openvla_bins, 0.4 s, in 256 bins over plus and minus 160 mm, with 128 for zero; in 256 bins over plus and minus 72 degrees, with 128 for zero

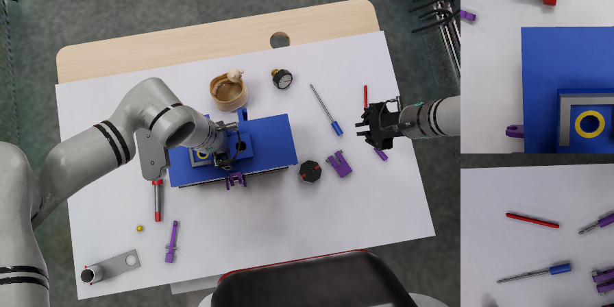R 259 -48 845, -31 3 95, 18 98 3, 12. L -5 -10 876, 25 12 96, -18 -97 17, 50. Camera 984, 0 -18 -98

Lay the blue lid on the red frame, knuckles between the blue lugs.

128 128 128 128 128 128 46 128 129 133 128 128 128 33
